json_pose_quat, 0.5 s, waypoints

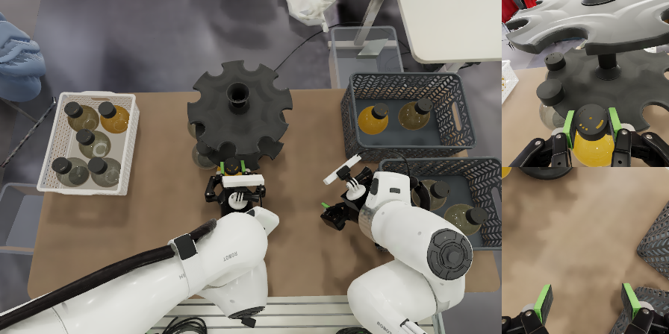R 473 -221 109, 46 18 -87, 60 -78 15, 85. L 544 38 117, 92 10 -37, 9 -100 -5, 41. Camera 292 -5 862, 32 0 -95, -1 -100 0
{"right": {"position": [0.473, -0.221, 0.109], "rotation": [0.008, -0.908, -0.329, -0.258], "gripper": 0.085}, "left": {"position": [0.544, 0.038, 0.117], "rotation": [0.044, -0.827, -0.022, -0.560], "gripper": 0.041}}

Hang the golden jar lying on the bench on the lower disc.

{"left": {"position": [0.557, 0.070, 0.119], "rotation": [0.041, -0.828, -0.015, -0.560], "gripper": 0.031}}
